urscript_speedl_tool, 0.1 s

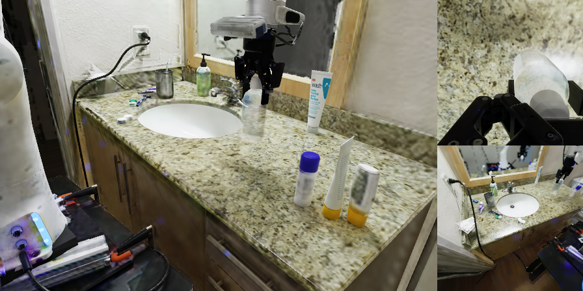R 96 217 729, -1 100 -4, -65 3 76, 60. Camera 377, 1 43 90, 100 -2 0

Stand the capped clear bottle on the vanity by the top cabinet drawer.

speedl(in_tool([-0.006, -0.046, 0.039, -0.02, 0.01, 0.01]), a=5)
rq_move(194)
